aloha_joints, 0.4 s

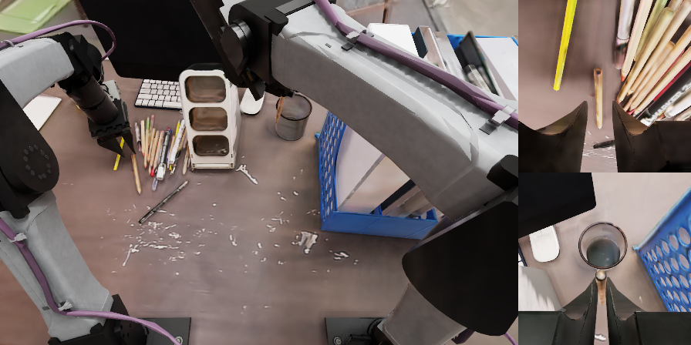R joints 36 111 106 -53 51 51, 431 -54 233, 73 -42 -53, -50 -86 0, 7. L joints 14 128 105 -64 0 -8, 397 324 46, 4 2 -100, 38 -93 0, 24. Camera 55 -1 557, 48 0 -88, 0 -100 0
[0.241, 2.234, 1.830, -1.117, -0.005, -0.143, 0.27, 0.632, 1.932, 1.857, -0.930, 0.894, 0.890, 0.08]

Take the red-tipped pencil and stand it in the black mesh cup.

[0.250, 2.233, 1.756, -1.044, -0.002, -0.133, 0.28, 0.571, 2.015, 1.926, -0.831, 0.898, 0.742, 0.00]
